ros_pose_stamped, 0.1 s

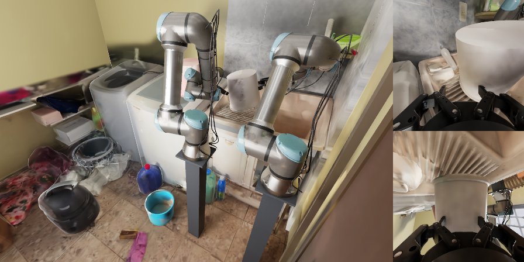R 567 82 1001, -47 83 -30, -88 -48 4, 88. L 505 277 942, 69 -51 -52, -58 -81 2, 88. Camera -656 -177 1442, 71 42 -56, 51 -86 0
right_pose: {position: {x: 0.5669, y: 0.0815, z: 1.0009}, orientation: {x: -0.689, y: 0.421, z: 0.515, w: 0.289}}
right_gripper: {position: 0.0876}
left_pose: {position: {x: 0.5054, y: 0.2768, z: 0.9424}, orientation: {x: 0.831, y: -0.263, z: 0.464, w: 0.158}}
left_gripper: {position: 0.0876}

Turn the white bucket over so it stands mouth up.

right_pose: {position: {x: 0.5658, y: 0.0832, z: 1.0038}, orientation: {x: -0.688, y: 0.419, z: 0.519, w: 0.285}}
left_pose: {position: {x: 0.5042, y: 0.2750, z: 0.9454}, orientation: {x: 0.830, y: -0.265, z: 0.465, w: 0.160}}
